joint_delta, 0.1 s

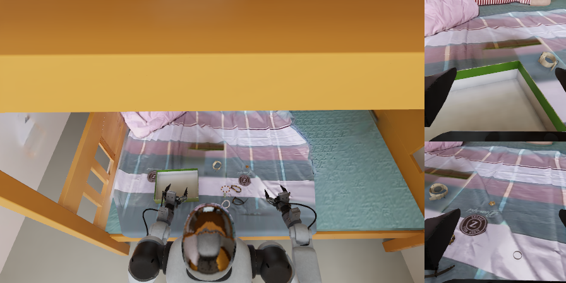R joints -103 58 53 117 32 -9 -21, 421 -333 207, 91 28 -32, 29 -96 -1, 96. L joints 101 -72 -29 -129 -12 12 -1, 410 202 201, 94 -17 -28, -18 -98 1, 98. Camera -95 -12 1428, 55 3 -83, 5 -100 0

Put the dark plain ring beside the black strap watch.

R532446482477499427496483
